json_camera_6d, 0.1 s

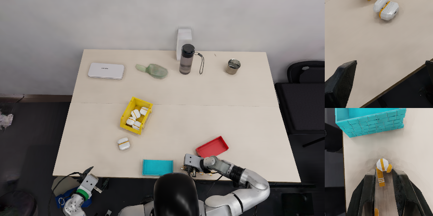R 111 290 950, -67 31 67, 16 -83 54, 19. L -284 298 883, 36 -47 81, 82 57 -3, 82. Camera 998, -1 -43 -90
{"right": {"position": [0.111, 0.290, 0.950], "rotation": [-0.726, -0.469, -0.504, 0.158, -0.826, 0.541], "gripper": 0.019}, "left": {"position": [-0.284, 0.298, 0.883], "rotation": [0.450, -0.671, -0.589, 0.818, 0.575, -0.030], "gripper": 0.082}}

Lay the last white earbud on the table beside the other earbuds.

{"right": {"position": [0.111, 0.290, 0.950], "rotation": [-0.725, -0.468, -0.505, 0.156, -0.826, 0.542], "gripper": 0.027}, "left": {"position": [-0.284, 0.298, 0.883], "rotation": [0.451, -0.671, -0.589, 0.817, 0.575, -0.030], "gripper": 0.082}}
